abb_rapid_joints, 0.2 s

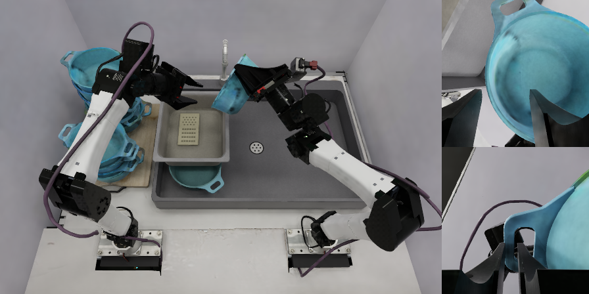R joints 32 74 53 44 -6 86, 321 -31 466, 71 59 39, 41 10 -91, 12. L joints -17 88 99 -54 25 -74, 344 91 356, 50 -59 -64, 53 -37 76, 47. Camera -190 30 975, 50 -2 -87, -1 -100 2
T_ROB_R: MoveAbsJ [31.6,73.6,53.5,43.8,-6.3,85.8], vmax, fine, tool0;
T_ROB_R: g_MoveTo 11.7;
T_ROB_L: MoveAbsJ [-17.2,88.0,99.3,-54.1,25.2,-73.9], vmax, fine, tool0;
T_ROB_L: g_MoveTo 46.8;

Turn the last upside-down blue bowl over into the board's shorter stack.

T_ROB_R: MoveAbsJ [32.2,73.6,54.4,48.5,-7.9,85.9], vmax, fine, tool0;
T_ROB_R: g_MoveTo 0.0;
T_ROB_L: MoveAbsJ [-17.2,88.0,99.3,-55.2,25.1,-73.8], vmax, fine, tool0;
T_ROB_L: g_MoveTo 46.6;
